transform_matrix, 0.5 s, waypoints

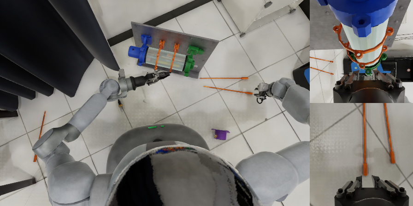R 375 -598 89, 18 -5 -98, 96 -21 19, 23. L 442 -65 314, 22 -97 -8, 1 -8 100, 31. Camera 123 19 1268, 18 -1 -98, -6 -100 0
right matrix: 0.212 0.960 0.185 0.375 0.977 -0.206 -0.052 -0.598 -0.012 0.191 -0.981 0.089; gripper: 0.023
left matrix: 0.974 0.013 0.224 0.442 0.225 -0.083 -0.971 -0.065 0.006 0.996 -0.084 0.314; gripper: 0.031

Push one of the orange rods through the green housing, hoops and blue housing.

right matrix: 0.212 0.960 0.184 0.388 0.977 -0.205 -0.053 -0.600 -0.013 0.191 -0.981 0.018
left matrix: 0.974 0.013 0.224 0.442 0.225 -0.084 -0.971 -0.065 0.007 0.996 -0.085 0.314; gripper: 0.030
